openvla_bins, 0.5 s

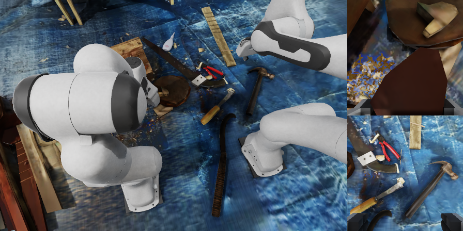R 356 -260 824, 2 38 92, 97 -25 9, 78. L -159 -84 958, -2 40 92, 85 49 -20, 63. Camera 970, 0 -40 -92

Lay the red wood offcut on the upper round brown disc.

128 128 128 128 128 128 254 225 95 149 122 134 145 192
